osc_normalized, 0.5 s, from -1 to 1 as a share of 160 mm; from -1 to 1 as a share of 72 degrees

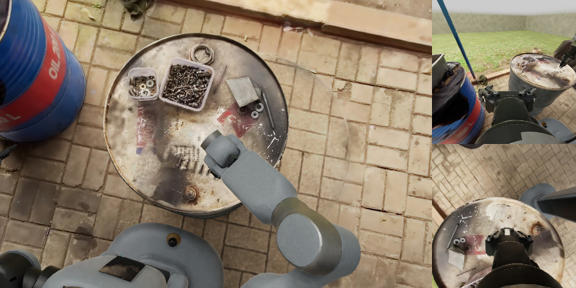R 410 -135 36, 2 1 -100, -87 49 -1, 17. L 299 466 185, 76 -31 -57, -37 -93 1, 102. Camera 237 -169 1327, 18 6 -98, 31 -95 0

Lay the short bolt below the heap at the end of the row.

[-0.108, -0.013, -0.060, 0.000, 0.001, 0.345, 1.00, 0.000, 0.000, 0.000, 0.000, 0.000, 0.000, -1.00]
